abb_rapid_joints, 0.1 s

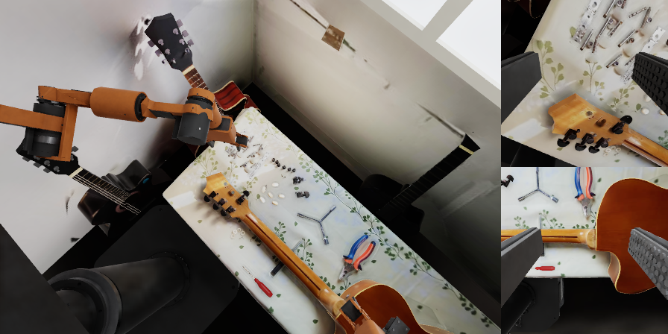R joints 123 -67 -83 -115 29 134 8, 377 -401 311, 24 2 -97, -1 -100 -2, 72. L joints -112 -98 145 -77 -12 92 -91, 464 108 109, 6 -4 -100, 57 -82 7, 72. Camera 318 -137 979, 17 17 -97, 70 -71 0
T_ROB_R: MoveAbsJ [122.5,-67.0,-83.3,-115.4,29.1,134.0,7.5], vmax, fine, tool0;
T_ROB_R: g_MoveTo 72.0;
T_ROB_L: MoveAbsJ [-111.6,-97.7,144.9,-77.0,-11.6,91.8,-90.5], vmax, fine, tool0;
T_ROB_L: g_MoveTo 71.5;

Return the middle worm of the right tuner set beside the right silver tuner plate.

T_ROB_L: MoveAbsJ [-112.8,-91.7,141.4,-81.8,-16.5,97.7,-85.9], vmax, fine, tool0;
T_ROB_L: g_MoveTo 72.6;
